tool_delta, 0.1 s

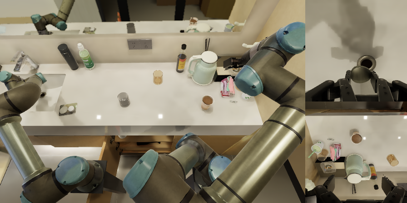R 339 568 486, 0 89 46, -100 -1 3, 87. L -950 1148 772, 0 96 28, -100 0 2, 41. Camera 1078, -2 87 50, 100 2 0

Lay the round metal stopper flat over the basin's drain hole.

R500500500 L498526563500500500460
